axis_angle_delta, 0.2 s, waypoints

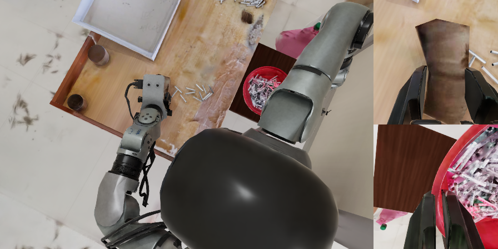R -79 -332 -32, 10 4 -99, 93 35 11, 5. L 262 -132 33, 24 -63 -74, -93 -38 2, 35. Camera 106 4 704, 7 -14 -99, -88 -47 0

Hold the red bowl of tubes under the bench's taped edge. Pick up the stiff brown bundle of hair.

right position: 0.1 1.7 -2.2; rotation: -0.40 0.86 0.31 2.0; gripper: 0.0
left position: 0.6 0.0 0.4; rotation: -0.27 -0.68 -0.69 1.0; gripper: 0.0
